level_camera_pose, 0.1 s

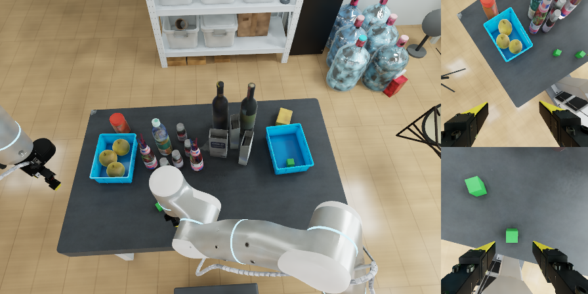R -134 1118 305, 0 100 0, 94 0 34, 61. L -582 888 381, -1 100 0, 87 0 -50, 81. Camera 1204, 0 87 50, 100 0 0
R466779326500600500594500534061 L355722345499600500587500450081

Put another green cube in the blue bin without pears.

R466781326500600500594500534062 L354722345500600500587500450080
